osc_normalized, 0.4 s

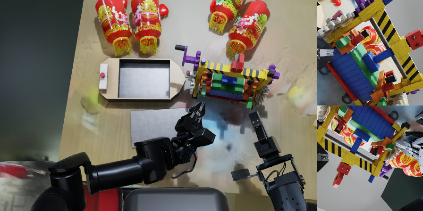R 349 -272 220, 95 27 -13, -1 47 88, 0. L 415 -123 96, 87 -41 -26, -49 -75 -45, 0. Camera 155 20 1162, 24 0 -97, 0 -100 0

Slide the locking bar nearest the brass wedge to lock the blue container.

[-0.021, -0.019, -0.117, 0.184, 0.054, -0.226, 1.00, 0.000, 0.000, 0.000, 0.000, 0.000, 0.000, 1.00]
